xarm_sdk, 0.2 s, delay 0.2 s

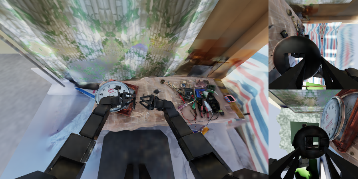R 442 -30 175, 25 97 -2, 1 -2 -100, 66. L 444 20 220, 23 -97 -1, 0 -1 100, 41. Base. Camera 217 24 700, 51 -1 -86, 0 -100 1
right.set_servo_cartesian([441.9, -30.2, 174.6, -91.2, -0.9, -14.4])
right.set_gripper_position(559)
left.set_servo_cartesian([443.5, 19.7, 219.9, 90.7, -0.3, 13.5])
left.set_gripper_position(348)
base.move(0.0, 0.0, 0.0)

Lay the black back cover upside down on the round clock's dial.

right.set_servo_cartesian([454.5, -61.3, 151.9, -104.8, -7.5, -9.5])
right.set_gripper_position(562)
left.set_servo_cartesian([462.1, 53.3, 204.7, 104.4, -7.3, 9.4])
left.set_gripper_position(239)
